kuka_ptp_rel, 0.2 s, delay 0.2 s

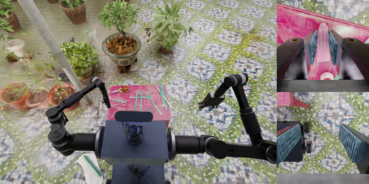R joints 25 -3 -109 99 114 18, 301 -491 323, 1 3 -100, 0 -100 -3, 62. L joints 12 53 -75 98 -81 35, 456 291 53, -1 1 -100, 95 30 0, 18. Camera -198 -40 1317, 54 4 -84, 3 -100 -2

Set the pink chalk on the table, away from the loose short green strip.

R: GRIP(63.9)
L: PTP_REL {A1 1.12, A2 -3.88, A3 -7.41, A4 1.44, A5 0.24, A6 -8.78}
L: GRIP(14.1)
